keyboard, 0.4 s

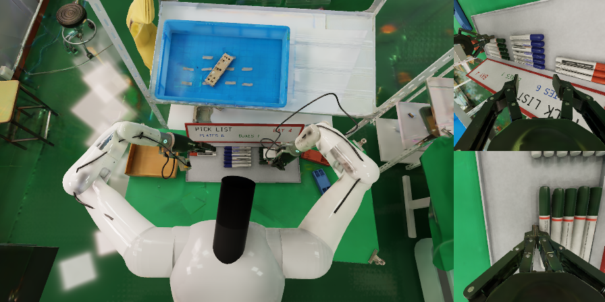R 251 1223 355, -21 98 -2, 0 2 100, 0. L -71 1090 388, 62 78 12, -79 61 11, 59. Camera 1247, 1 94 33, 100 -1 0

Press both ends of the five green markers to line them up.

R> a1 r26 s8
